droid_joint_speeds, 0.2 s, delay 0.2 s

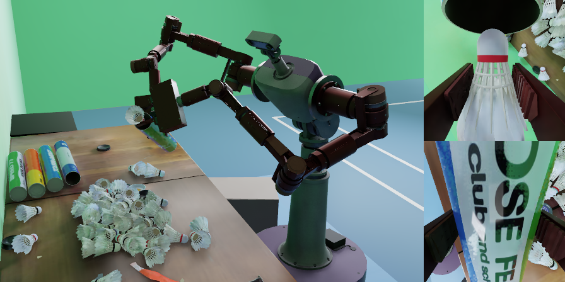R joints 65 41 -21 -99 117 54 -5, 623 -239 220, 25 49 -83, 76 -63 -14, 65. L joints -24 95 -35 -83 -36 63 90, 769 -93 350, 63 -66 -41, 10 59 -80, 38. Base. Camera 1462 1357 845, -53 -77 -34, -82 57 0

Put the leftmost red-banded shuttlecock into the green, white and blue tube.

[0.00, 0.00, 0.00, 0.00, 0.00, 0.00, 0.00, 0.36, 0.02, 0.02, 0.01, -0.01, 0.02, 0.00, -0.01, 0.60, 0.000, 0.000, 0.00]
